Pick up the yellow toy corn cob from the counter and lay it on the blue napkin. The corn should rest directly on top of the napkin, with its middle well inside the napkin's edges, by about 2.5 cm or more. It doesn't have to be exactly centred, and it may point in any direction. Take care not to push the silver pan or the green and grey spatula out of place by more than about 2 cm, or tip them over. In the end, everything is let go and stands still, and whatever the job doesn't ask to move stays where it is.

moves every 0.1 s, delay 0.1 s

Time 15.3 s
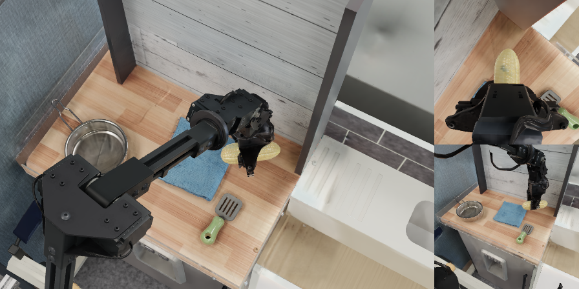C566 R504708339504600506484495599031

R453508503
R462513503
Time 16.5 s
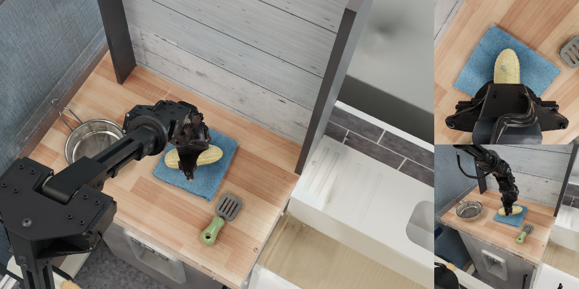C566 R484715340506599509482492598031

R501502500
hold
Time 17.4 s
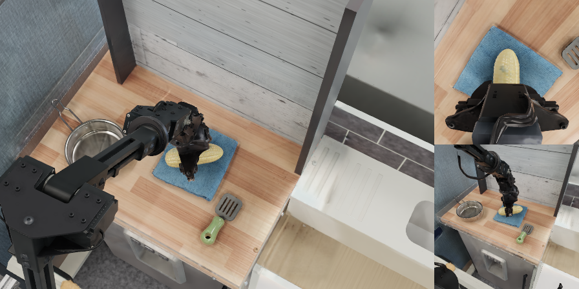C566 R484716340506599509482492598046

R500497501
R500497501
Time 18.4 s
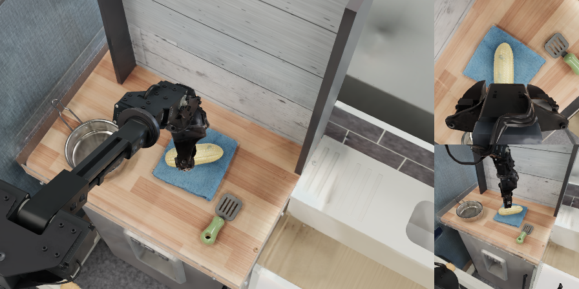C566 R484700338505600508483493598055

R500497501
hold
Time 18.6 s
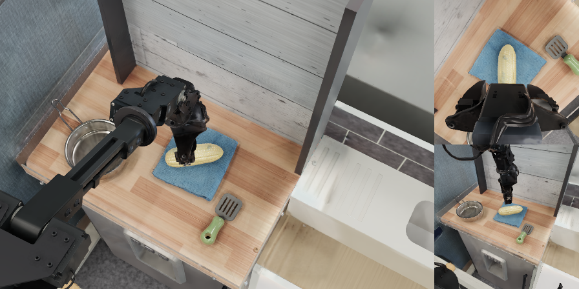C566 R484698339506599509483492598055

hold
hold
hold
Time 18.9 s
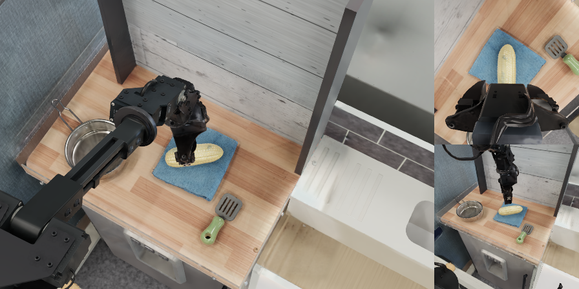C566 R484698339506599509483492598055

hold
hold
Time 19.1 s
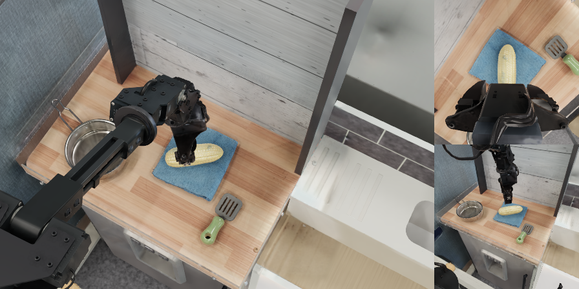C566 R484697339506599509483492598055

hold
hold
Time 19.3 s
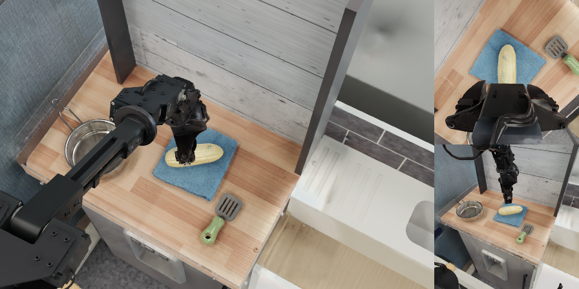C566 R484697339506599509483492598055

hold
hold
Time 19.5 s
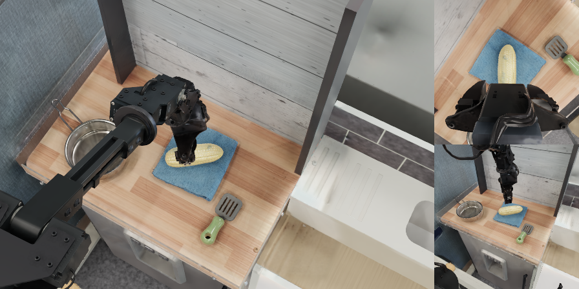C566 R484697339506599509483492598055

hold
hold
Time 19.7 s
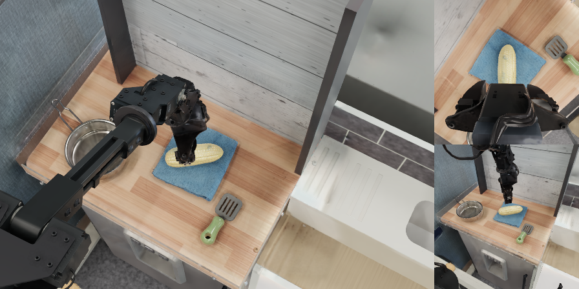C566 R484697339506599509483492598055

done
